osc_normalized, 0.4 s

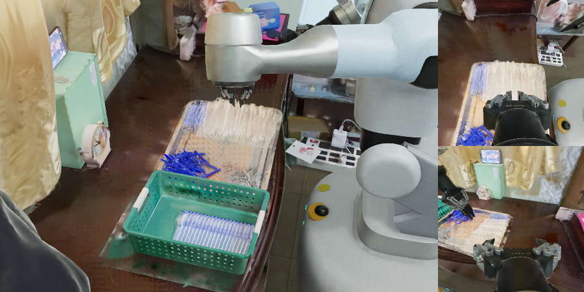R 299 -322 163, 78 23 -58, 29 -96 1, 104. L 395 -109 112, 3 -44 -90, -100 -7 1, 15. Camera 183 1083 954, 17 -76 -63, -98 -22 0

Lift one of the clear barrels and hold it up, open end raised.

[0.000, 0.000, 0.000, 0.000, 0.000, 0.000, -1.00, 0.026, -0.237, -0.105, -0.002, -0.003, -0.001, 0.72]
